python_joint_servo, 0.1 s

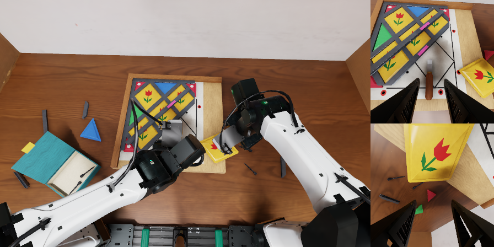R joints 17 90 70 -59 5 -111, 312 -184 135, 21 -3 -98, 79 59 15, 64. L joints -55 82 54 -33 -28 -45, 266 26 141, 64 -5 -77, -3 -100 4, 44. Camera 48 -1 751, 43 -1 -90, 1 -100 2
right.servo_j([0.299, 1.566, 1.226, -1.035, 0.094, -1.942])
right.gripper.move(0.064)
left.servo_j([-0.955, 1.432, 0.937, -0.581, -0.497, -0.785])
left.gripper.move(0.044)

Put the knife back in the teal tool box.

right.servo_j([0.298, 1.565, 1.233, -1.040, 0.080, -1.944])
right.gripper.move(0.065)
left.servo_j([-0.963, 1.447, 0.911, -0.574, -0.523, -0.791])
